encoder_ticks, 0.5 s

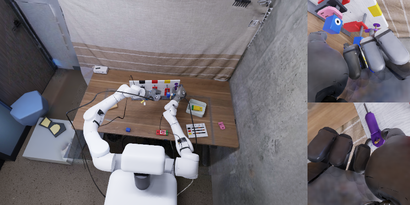R joints -31 -7 -26 -83 -21 -47 -29, 764 -203 189, 83 30 -47, -36 93 -4, 23, tips -21 -148 234, -18 -175 234, -4 -138 138, 19 -142 130, 32 -145 124. L joints -9 37 64 -94 90 -50 1, 621 -21 227, 71 6 -70, 8 -100 0, 44, tips -51 142 230, -50 194 231, -18 138 131, 4 142 127, 23 145 123. Camera -184 -41 1394, 54 2 -84, 7 -100 2
1700,1963,1751,1103,1815,1510,1717,23,-21,-148,234,-18,-175,234,-4,-138,138,19,-142,130,32,-145,124,1942,2474,2772,974,3077,1479,2055,44,-51,142,230,-50,194,231,-18,138,131,4,142,127,23,145,123

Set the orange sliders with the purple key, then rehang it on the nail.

1701,1964,1752,1106,1816,1511,1716,41,-24,-141,237,-20,-181,236,-4,-138,138,19,-142,130,32,-145,124,1942,2474,2772,974,3077,1479,2055,43,-51,142,230,-50,194,231,-18,138,131,4,142,127,23,145,123
